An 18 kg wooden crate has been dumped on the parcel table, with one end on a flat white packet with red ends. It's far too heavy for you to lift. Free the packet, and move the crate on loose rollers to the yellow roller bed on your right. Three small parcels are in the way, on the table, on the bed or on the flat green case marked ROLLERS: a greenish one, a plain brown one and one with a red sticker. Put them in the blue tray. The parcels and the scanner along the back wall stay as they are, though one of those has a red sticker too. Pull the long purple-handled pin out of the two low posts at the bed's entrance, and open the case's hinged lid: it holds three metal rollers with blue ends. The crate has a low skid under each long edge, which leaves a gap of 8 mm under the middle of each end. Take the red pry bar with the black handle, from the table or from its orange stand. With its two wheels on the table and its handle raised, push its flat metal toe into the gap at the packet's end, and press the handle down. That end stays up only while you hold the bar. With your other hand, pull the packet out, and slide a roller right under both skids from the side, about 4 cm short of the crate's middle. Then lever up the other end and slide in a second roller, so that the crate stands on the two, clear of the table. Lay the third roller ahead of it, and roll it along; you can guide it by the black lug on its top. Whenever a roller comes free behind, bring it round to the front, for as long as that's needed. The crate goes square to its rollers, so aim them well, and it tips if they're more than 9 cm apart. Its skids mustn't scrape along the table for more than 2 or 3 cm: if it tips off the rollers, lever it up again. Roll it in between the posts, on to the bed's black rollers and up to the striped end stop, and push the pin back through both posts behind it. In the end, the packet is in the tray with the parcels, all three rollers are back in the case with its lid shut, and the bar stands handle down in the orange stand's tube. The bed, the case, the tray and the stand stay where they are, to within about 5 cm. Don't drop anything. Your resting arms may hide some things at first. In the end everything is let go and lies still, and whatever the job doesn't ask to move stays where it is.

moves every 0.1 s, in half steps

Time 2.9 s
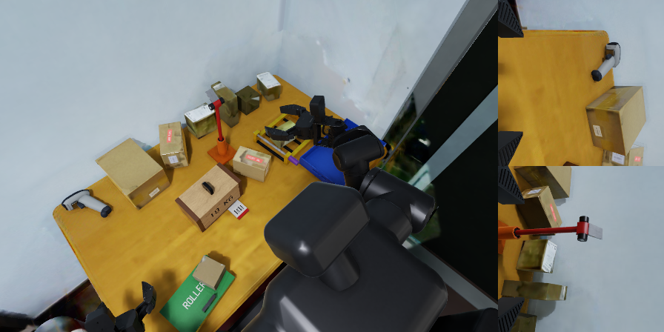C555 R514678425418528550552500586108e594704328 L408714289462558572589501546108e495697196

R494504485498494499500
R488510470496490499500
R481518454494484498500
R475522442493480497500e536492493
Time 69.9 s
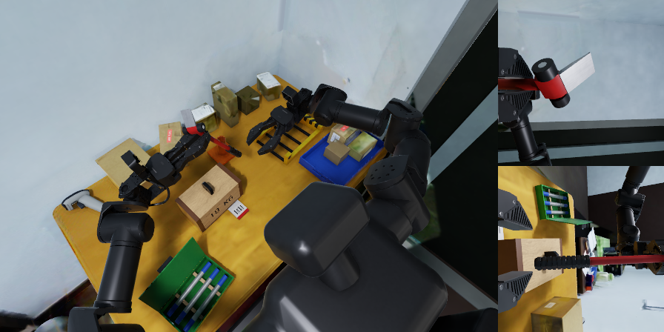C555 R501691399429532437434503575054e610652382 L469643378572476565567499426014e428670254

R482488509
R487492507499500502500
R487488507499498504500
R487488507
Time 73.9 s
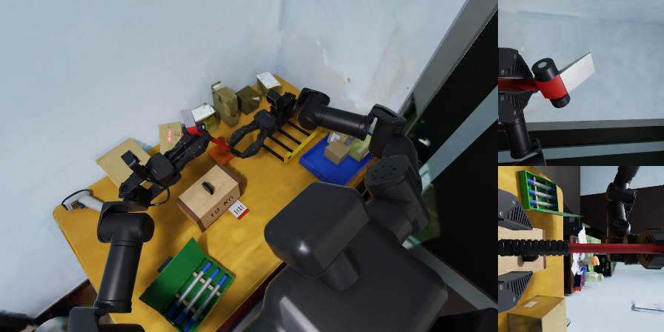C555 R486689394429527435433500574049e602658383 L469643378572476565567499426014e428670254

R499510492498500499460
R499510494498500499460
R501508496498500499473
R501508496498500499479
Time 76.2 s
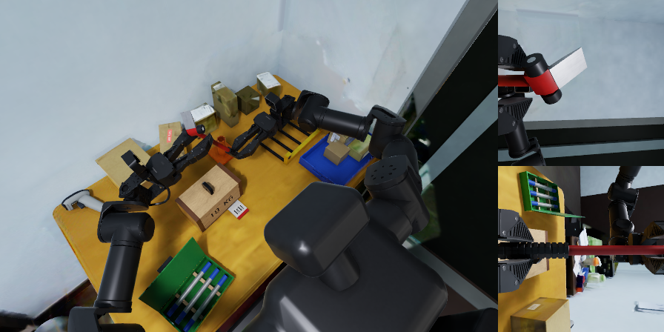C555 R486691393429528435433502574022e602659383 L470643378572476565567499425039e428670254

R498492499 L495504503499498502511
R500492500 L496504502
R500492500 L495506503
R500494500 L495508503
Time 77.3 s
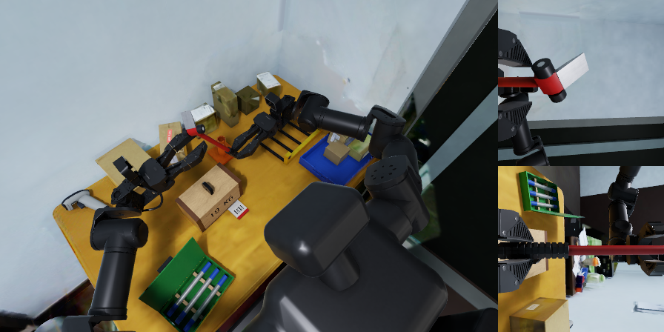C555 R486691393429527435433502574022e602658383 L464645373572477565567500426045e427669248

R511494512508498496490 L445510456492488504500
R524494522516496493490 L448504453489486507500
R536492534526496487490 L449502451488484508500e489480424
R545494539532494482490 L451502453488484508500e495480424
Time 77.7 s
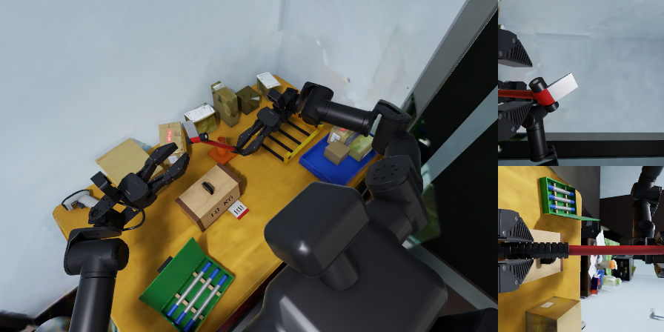C555 R492692397434542438430497572022e604654384 L452646363565486574575498434045e424664234

R549492544533494481490 L463508457488482508500
R547492543532494482490 L473516463487480507500
R549494542532494482490 L503532471486482504540
R549494542532494482490 L522542482487480503540
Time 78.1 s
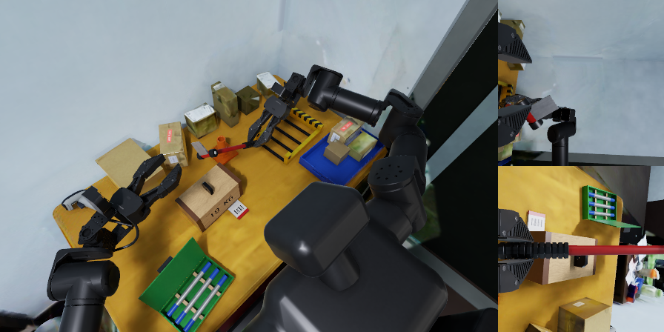C555 R503692406445565448426491567022e607647385 L448650357553496584584496447064e424659220

R549494544532494482490 L541552487486480502530
R547494543532494479490 L548558488485478503512
R549494542532494479490 L550560492482478503500
R547492540532494482490 L549560493480480502500
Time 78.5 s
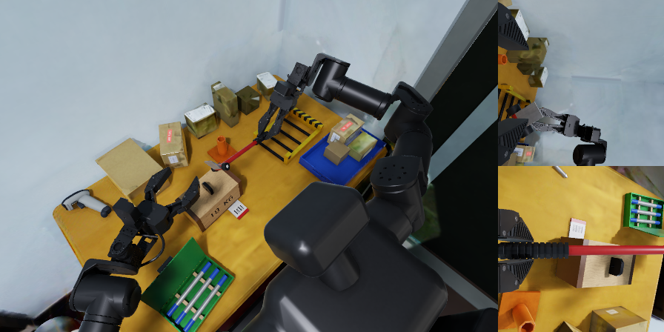C555 R513692415458583463422487561022e610642385 L456661356537507593593493463085e426657212

R550494543532494482490 L545558495478480502500
R549494542532494482490 L544558497476478501500
R549494542532494482490 L540554499473478501500
R550494540531492481490 L541554500470478502500
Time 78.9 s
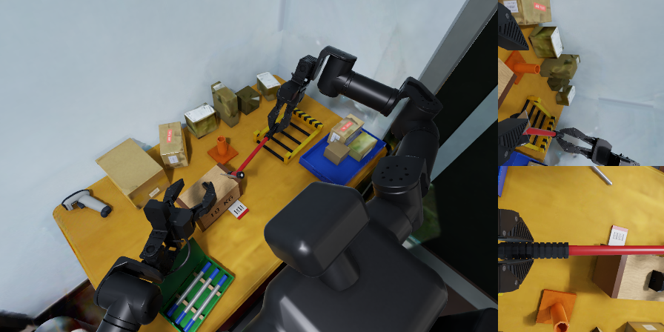C555 R524692424472594483417485554022e614638383 L462674356519526595598489483085e426658213

R550496540532492479490 L539546503472478503500e500534538
R549496542533494481490 L539546503472480503500e500544554
R549496542532494482490 L535546505472478503500
R550496540531494481490 L535546505472478503500
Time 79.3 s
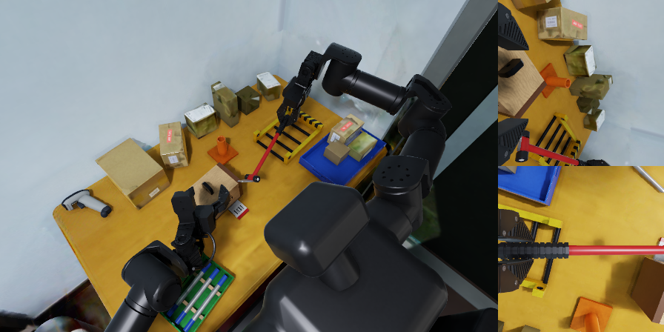C555 R535692433486599505412485546022e617636382 L468685357501547588599490504085e426666225

R539498534533494485490 L537546504473480501500
R530500529533494488490 L533548506472478503500
R516504521531496494490 L531552507472478503500
R506508515532496498490 L532552505472478503500
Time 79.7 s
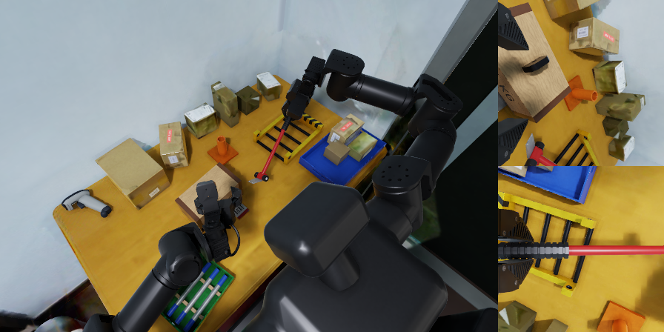C555 R539691440491595529410480539022e622633379 L474695358486564575597495523085e429674244

R492510507533494504490 L531558507473478499500
R480512499532494508490 L531558509475478496500
R475514496534494509490 L527564509475476496500
R472516493534494512490 L529568508477476494500
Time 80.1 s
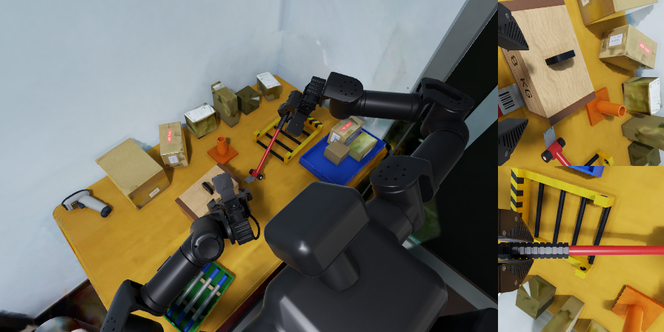C555 R534692442483583553411464528022e627631375 L481707360477577559591496541085e435677260

R472518490531494512490 L524568509479476494500
R472518490532494511490 L515568510481476495500
R475518490527494509490 L519572508479476494500
R480520487518496507490 L517564508482478493500
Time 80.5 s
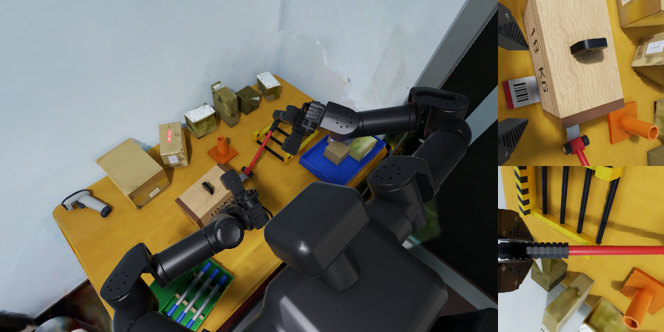C555 R528694441475568569414452515022e628632375 L486720362473586543582497557085e435665275

R489510494510498503490 L508540506490486497500
R497508495 L505534504491488498500e516486531
L509536505490488497500e519486533
L508534506491488498500
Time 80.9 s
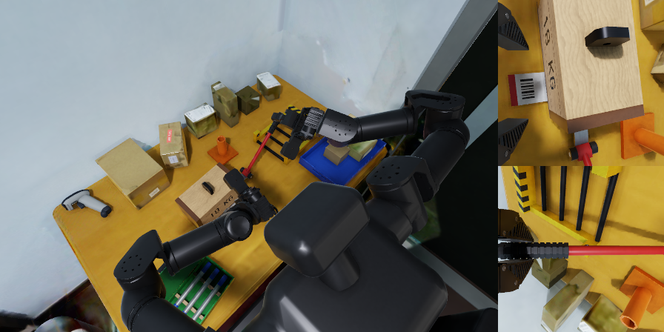C555 R527696440474566570414451513022e627633375 L488727363472589535577499564085e439663282

L505528504493490497500
L506522499494494498500e508484519
L504516501497494497500e505474522
L500512503497494500500
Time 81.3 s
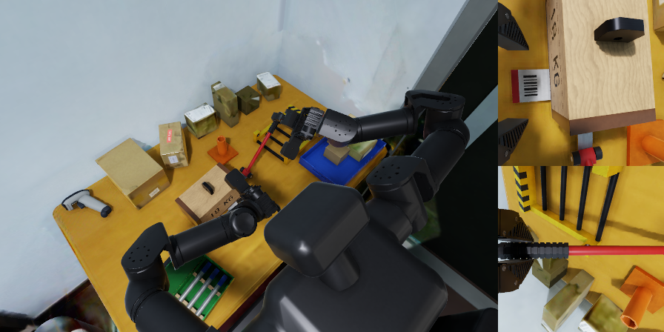C555 R527696440474566570414451513022e627633375 L490731364473591531574499568085e442661286

L499514502496494499500
L502514501496496499500
L504514501496494499500e508478519
L506514499495494496500e508472522
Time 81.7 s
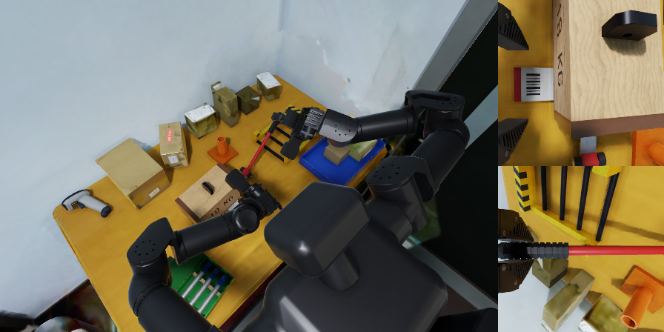C555 R527696440474566571414451513022e627633375 L491734364474593527571500570085e443660289

L497508503
L494506501
hold
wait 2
R495506496
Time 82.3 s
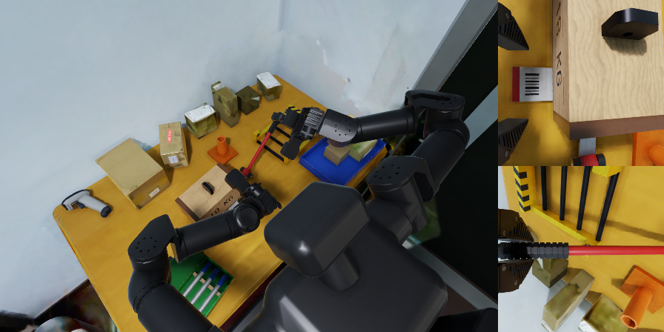C555 R527696440473566571414451513022e627633375 L491735364473593526570500571085e444658290

R492512491
R487518484
R484520479
R479512475
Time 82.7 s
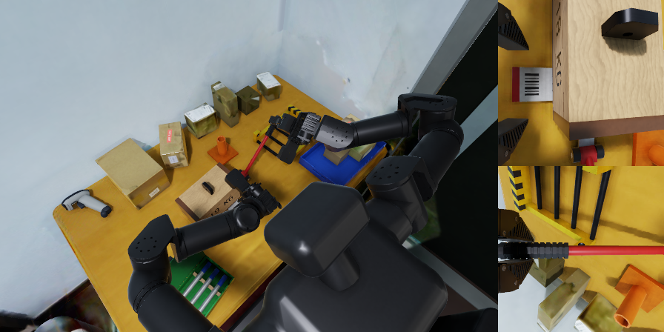C555 R524698438474565571414451513022e625636377 L491735364473593526570500571085e444658290

R479506475
R477506474
R477506474
R479506478
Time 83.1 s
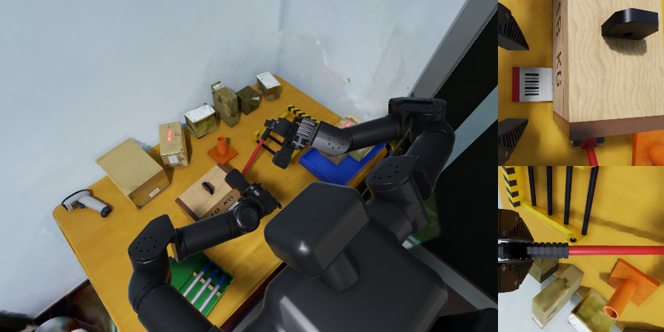C555 R520698433473565571414451513022e622640378 L491735364473593526570500571085e444658290

R485504483
R499514494495500503490
R510524503492500507490
R524534514488502508490
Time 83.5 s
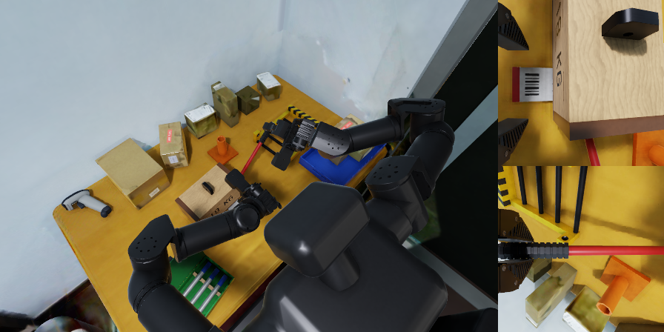C555 R519701432470567568416447515022e622640378 L491735364473593526570500571085e444658290

R531544519486502512490
R533546519487502510490
R533550516485502509490
R540564517482504509490
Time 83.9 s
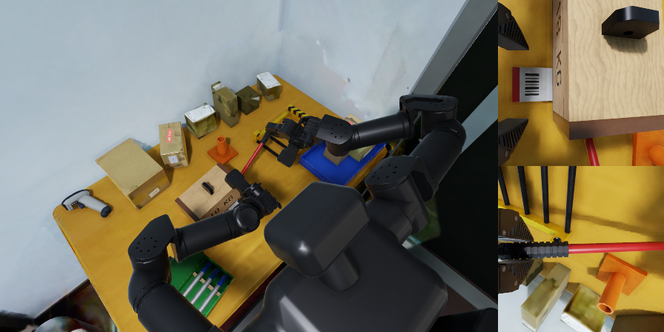C555 R521707435460568562423439517023e626635375 L491735364473593526570500571085e444658290

R547572515481506508490
R548578513478506505490
R547580512478504505490
R543566507483506499490
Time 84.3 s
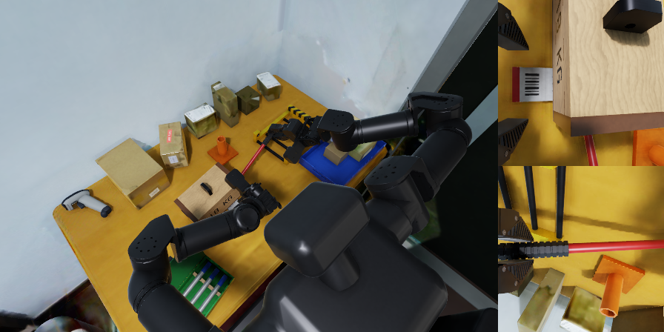C555 R523714439452569555429433522023e628633374 L491735364473593526570500571085e444658290

R542562503484506497490
R542564503484506500490
R540562501486506499490
R537558499487504497490
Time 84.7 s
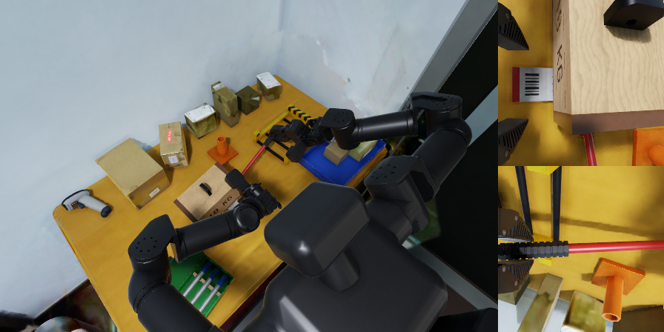C555 R524719440449569551433431526023e628633374 L491735364473593526570500571085e444658290

R535552498488504496490
R537550496488506496490
R535552495488506496490
R535552495488504496490
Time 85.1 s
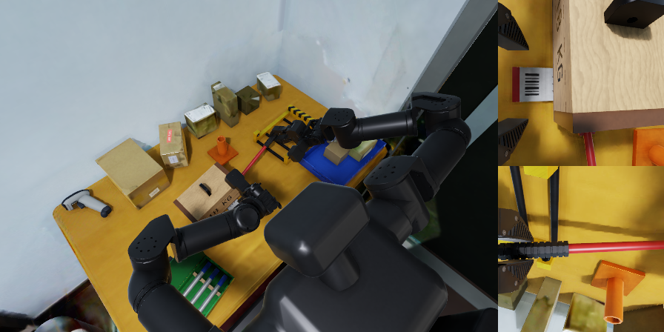C555 R525721441447569549435430528023e628634374 L491735364473593526570500571085e444658290

R534552496488504496490
R532548495488504496490
R532544492491504492490
R530538491492504491490
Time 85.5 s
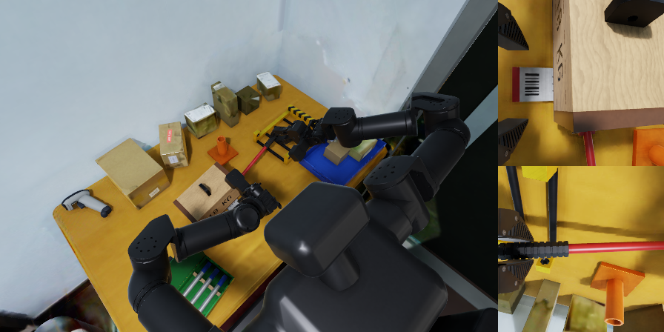C555 R525723441446569547436429530023e628634374 L491735364473593526570500571085e444658290

R530538491493504492490
R530538491493504492490
R530536491493504492490
R530536491492504491490
R530536491492504491490
R529536493493504492490
R529536493493504492490
R529536493493504492490
R529536493493504492490 L497512503
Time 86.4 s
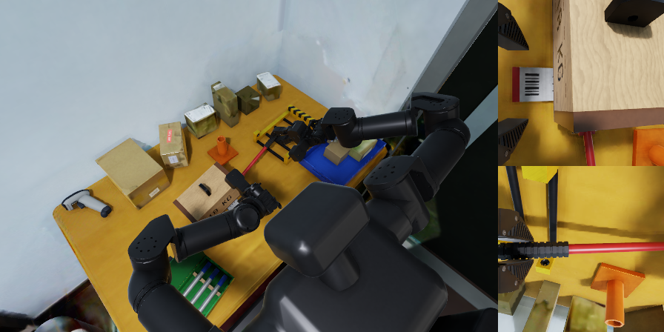C555 R526723441446569547436430530023e628634374 L491735364473593526570500571085e444658290

R529536493493504492490 L495524506
R529536493493504492490 L492532507
R529534493493504492490 L492530507e507498508
R529534493493504492490 L493526505e507494508
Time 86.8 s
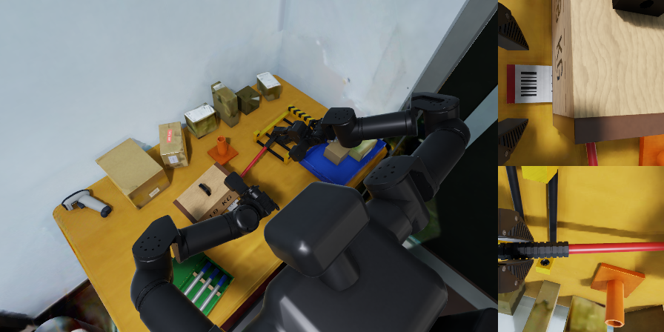C555 R526723441446569547436430530023e628634374 L490741365474593526570500571085e445659290

R528536491493504492490 L492518507
R528536491493504492490 L492514507
R529534493493504492490 L495514503
R529534493493504492490 L497514503
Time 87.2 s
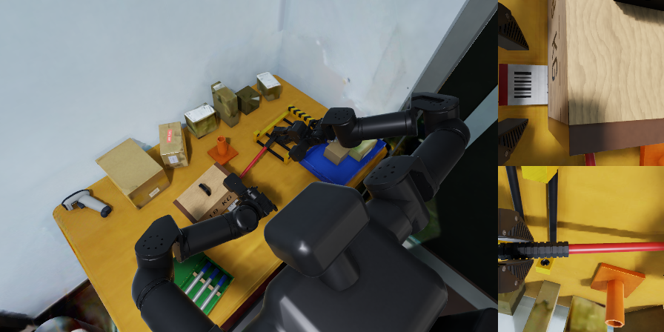C555 R526723441446569547436430530023e628634374 L488744366473593526570500571085e445660291

R528534491493504492490 L499508502
R528534491493504492490 L497508503
R528534491493504492490 L497510503
R529534493493504492490 L497510503
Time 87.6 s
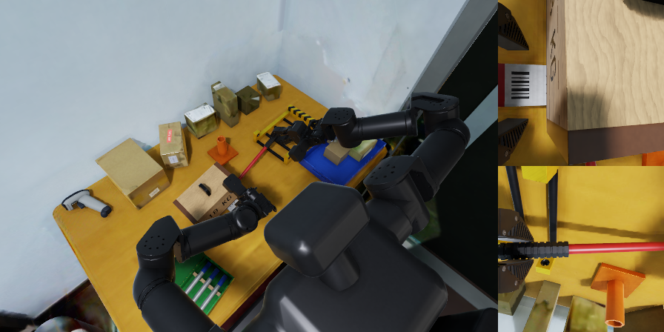C555 R526723441446569548436430530023e628634374 L488746367473593526570500571085e446660291

R529534493493504492490 L500504503500500500460
R528534491493504492490 L499500502500500500460
R528534491493504492490 L500500500500500500460
R528534491493504492490 L500500500500500500460
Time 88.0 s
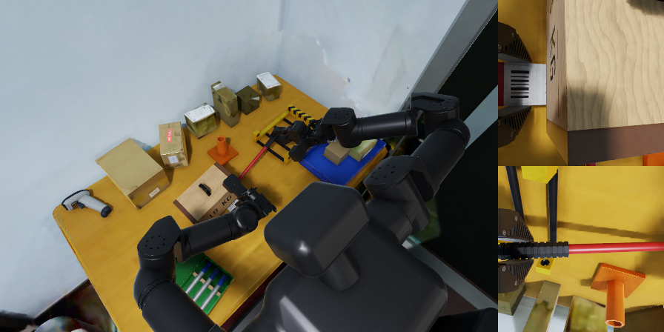C555 R526723441446569548436430530023e628634374 L488747367473593526570500571055e446661291

R528534491493504492490 L500500500500500500460
R529534493493504492490 L500500500500500500460
R529534493492504494490 L500500500500500500460
R528534491492504494490
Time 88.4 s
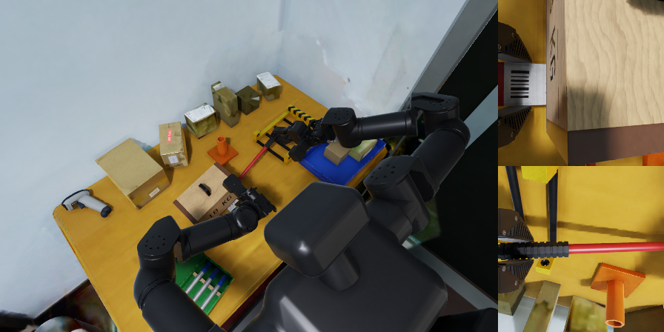C555 R526724441446569547436429530023e628634374 L488747367473593526570500571055e446661291

R528534491493504492490
R528534491493504492490
R528534491493504492490
R528534491493504492490
R528534491493504492490
R528534491493504492490
R528534491493504492490
R528534491493504492490 L509498492
R528534491493504492490 L517496483
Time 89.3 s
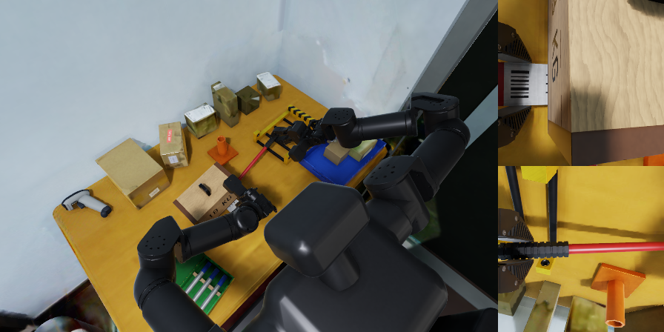C555 R526724441446570548436430530023e628634374 L489747366473593526570501572055e446661290

R528534491493504492490 L525496466500506500490
R528534491493502492490 L528496453500510500490
R528534491493502492490 L523498439500516500490
R528534491493504492490 L521498435500518500490
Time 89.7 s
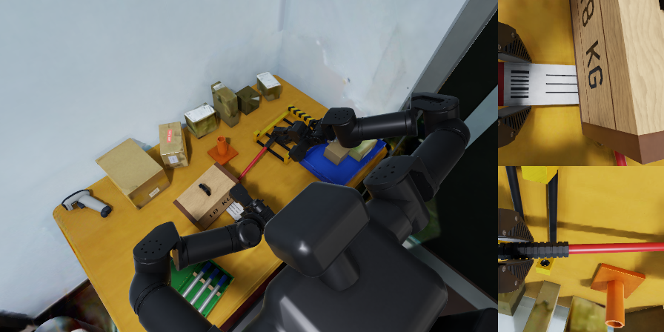C555 R526724441446570548436430530023e628634374 L494746356475593528575501566055e443661287

R528534491493504492490 L517498431500518500490
R528534491493504492490 L518496433500520500490
R528534491492504494490 L518498430500520500490
R528534491492504494490 L520496431500520500490
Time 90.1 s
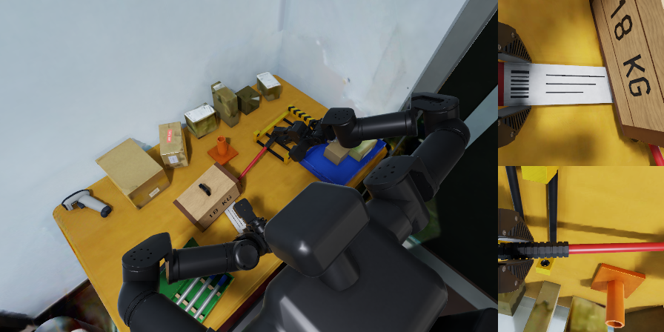C555 R526724441446570548436430530023e628634374 L497746342479593531584500554055e438661282

R528534491493504492490 L517498431500520500490
R528532491493504492490 L516496436500520500490
R528532491493504492490 L511494448498528499490
R528534491493504492490 L510490462500534500490
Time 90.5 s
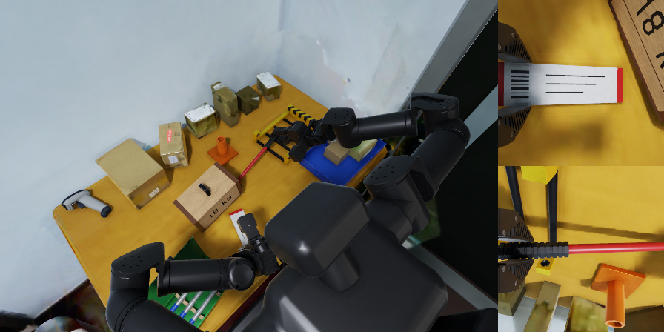C555 R526724441446570548436430530023e628634374 L501746330486593534592500538055e433657277

R528534491493504492490 L501484473502536501490
R528532491493502492490 L504484475500538500490e476440488
R528532491493502492490 L499484479502538501490
R526532493493504492490 L500484477502538501490
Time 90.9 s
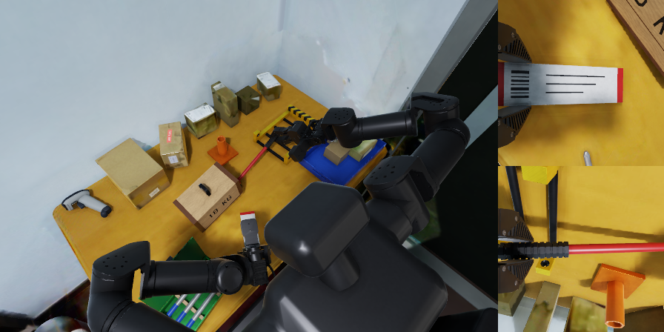C555 R526724441446570547436430530023e628634374 L502743324496593537599500511055e428647274

R526532493493504492490 L500486474500538500490
R528532491493504492490 L500486477500538500490
R528532491493504492490 L498488478502538501490
R526532493492504494490 L500488477502538501490e488464480
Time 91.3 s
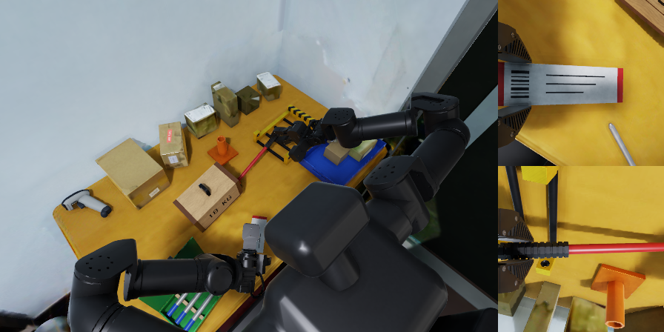C555 R526724441446570547436430530023e628634374 L503741318507593536598500482055e426637272

R526532493492504494490 L499492476500538503490e489470481
R526532493493504492490 L502490478502536501490
R526532493495504493490 L502492478500536500490
R526532493495504493490 L503494474500538500490
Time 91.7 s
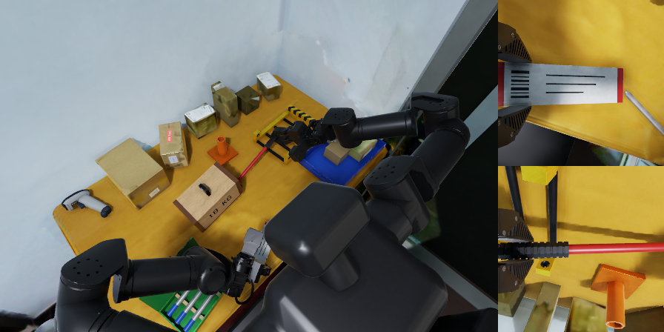C555 R526724441446570547436430531023e628634374 L504740313517593533589500455055e424631269

R526532493493504492490 L500494477502538501490
R526530493493502492490 L503496474500538500490
R526530493493502492490 L502496476500538500490e498482490
R526530493493504492490 L503496474502538501490e498486490
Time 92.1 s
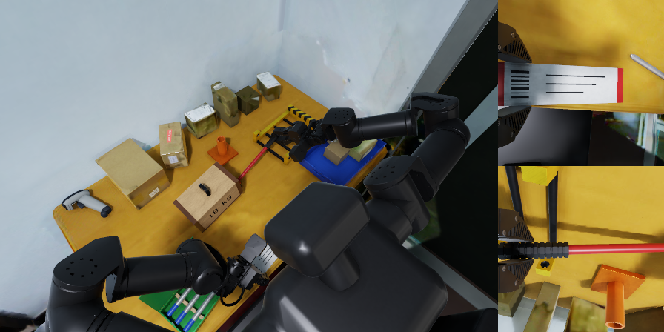C555 R526724441446570547436430530023e628634374 L505740307526593527573500431055e424626268

R526530493493504492490 L503504487502522501490
R526530493493504492490 L502514494500508500490
R525530492495504493490 L500518497
R525530492495504493490 L501516498
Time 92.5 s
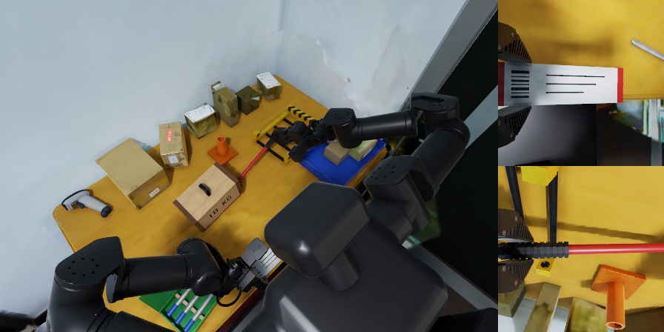C555 R526724441447570548436430531023e628634374 L505742306527593525568500426055e424627268

R526530493492504494490 L503510500
R526530493492502494490 L503508500
R523530493495502493490 L499510502
R523528493495504493490 L500512500
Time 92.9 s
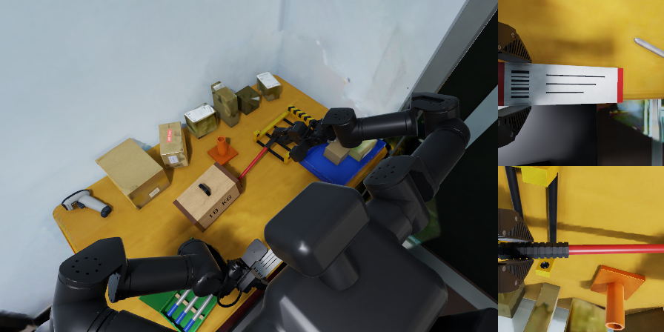C555 R526724441446570547435430531022e628634374 L505745306527593525568500426055e424629269

R523528493495504493490 L500510500
R523528493495504493490 L502504501
R523528493495504493490
R523528493495502493490
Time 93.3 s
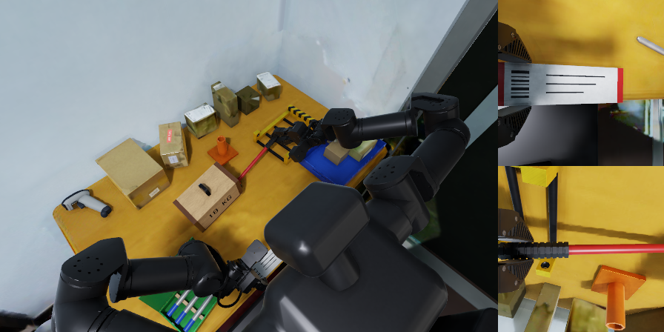C555 R526724441447570548436430531022e628634374 L505746306527593525568500426055e424630269

R523528493492502494490
R523528493492504494490
R523528493495504493490
R523528493495504493490
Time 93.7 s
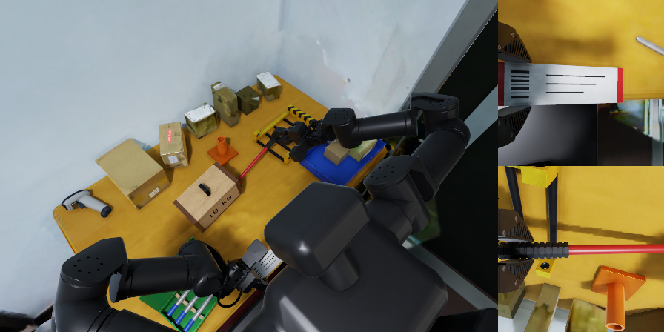C555 R527725441447570547436430531022e628634374 L505745306527593525568500426055e425630269

R522528495495502493490
R522528495495502493490
R523526493495504493490
R523526493494504495490
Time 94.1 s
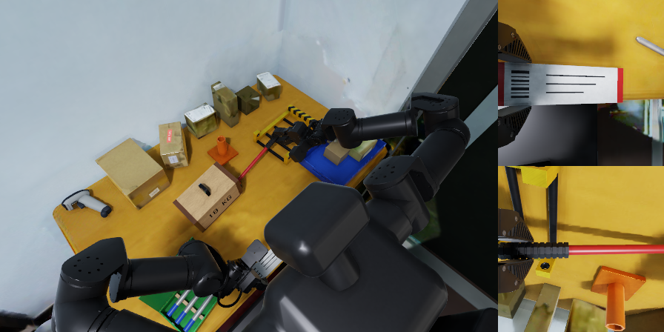C555 R527725441447570547435430531022e628634374 L506745306527593525568500426055e425630269

R522528495494504495490
R522528495495502493490
R522528495495502493490
R523528493495504493490
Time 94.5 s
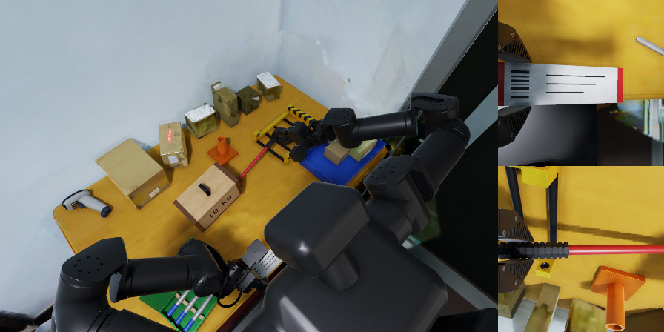C555 R527725441447570547435430531022e628634374 L506745306527593525568500426055e425630269

R523526493494504495490 L500500500500502500514
R523526493494504495490 L500500500500502500513
R522528495495504493490 L500500500500500500511
R522528495495502493490
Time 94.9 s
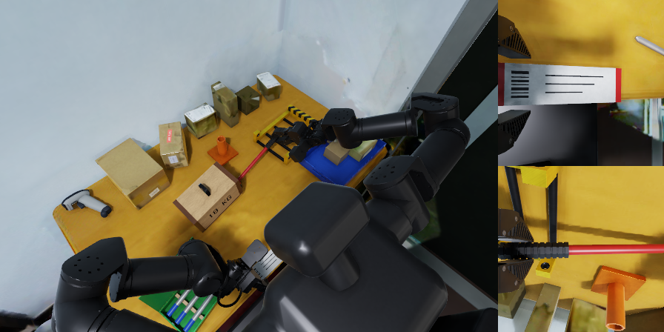C555 R527725441447570547435430531022e628634374 L506745306528593525567500426067e425629270

R523526493495502493490
R523526493494504495490
R523526493494504495490
R523526493495504493490
